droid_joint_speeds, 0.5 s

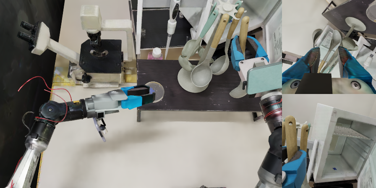R joints -26 64 -89 48 42 84, 409 -321 528, 100 3 -4, 4 -97 24, 20. L joints -11 81 -70 -72 61 8, 321 -58 371, 25 -94 -24, 76 34 -56, 40. Camera -2 3 1046, 43 -5 -90, -4 -100 3

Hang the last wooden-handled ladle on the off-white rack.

[0.00, 0.00, 0.00, 0.00, 0.00, 0.00, 1.00, 0.00, 0.00, 0.00, 0.00, 0.00, 0.00, 0.72]
